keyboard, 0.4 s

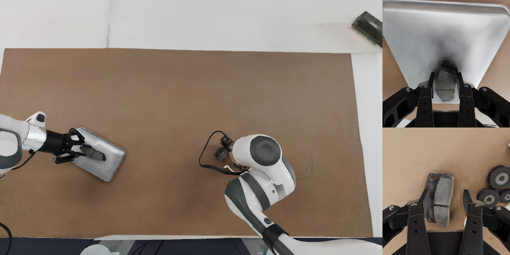R 177 746 -1, -1 100 0, 65 0 -76, 50. L -413 732 5, 41 89 -20, 43 1 90, 36. Camera 764, 2 99 13, 100 -2 0

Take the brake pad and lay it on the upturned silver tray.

R> x41 L> z23
